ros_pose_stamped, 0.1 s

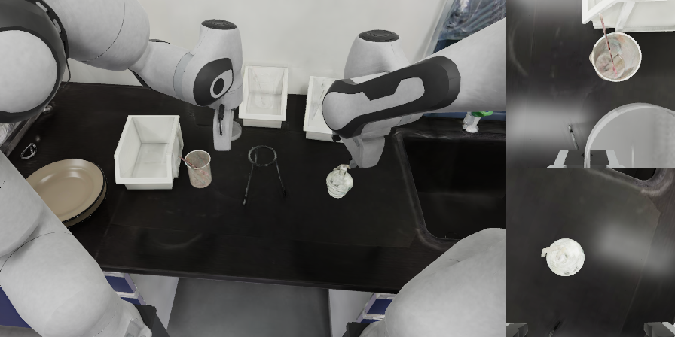R 381 -197 233, -1 1 -100, -94 -33 0, 75. L 419 90 217, -5 0 -100, 100 7 -5, 3. Camera -212 -21 811, 66 4 -75, 7 -100 1
right_pose: {position: {x: 0.3814, y: -0.1974, z: 0.2334}, orientation: {x: -0.815, y: 0.580, z: 0.006, w: 0.003}}
right_gripper: {position: 0.0753}
left_pose: {position: {x: 0.4194, y: 0.0904, z: 0.2174}, orientation: {x: -0.683, y: -0.730, z: 0.017, w: 0.018}}
left_gripper: {position: 0.0035}

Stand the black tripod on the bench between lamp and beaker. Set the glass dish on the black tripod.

right_pose: {position: {x: 0.3640, y: -0.2667, z: 0.2591}, orientation: {x: -0.817, y: 0.577, z: 0.002, w: 0.001}}
right_gripper: {position: 0.0778}
left_pose: {position: {x: 0.4137, y: 0.0251, z: 0.2011}, orientation: {x: -0.679, y: -0.734, z: 0.004, w: 0.007}}
left_gripper: {position: 0.0000}
